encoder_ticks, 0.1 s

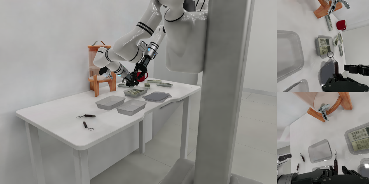R joints 29 98 -118 -110 53 69 71, 306 -21 155, 22 54 -81, -19 -79 -58, 31. L joints -23 -107 102 68 -89 -73 7, 290 14 122, -3 -83 -56, -14 -56 82, 11. Camera -394 1014 425, 53 -80 -28, -83 -56 0
2374,3158,700,797,2650,2836,2860,31,1784,830,3211,2816,1035,1212,2125,11

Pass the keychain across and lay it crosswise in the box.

2367,3188,676,830,2612,2810,2857,30,1784,830,3211,2816,1035,1212,2125,0
